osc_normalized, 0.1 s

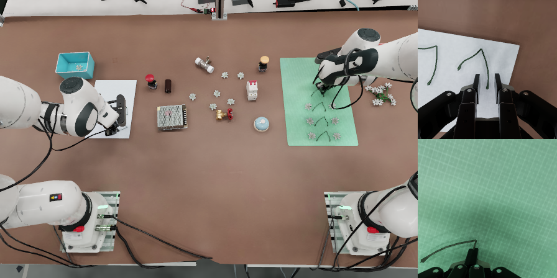R 517 -462 24, 0 1 -100, 32 -95 -1, 1. L 345 455 38, 0 0 -100, -99 -14 0, 23. Camera -53 25 1032, 33 3 -94, 0 -100 -3

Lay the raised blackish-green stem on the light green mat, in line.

[0.002, -0.001, 0.000, 0.000, 0.000, 0.000, 1.00, 0.000, 0.000, 0.000, 0.000, 0.000, 0.000, 0.51]
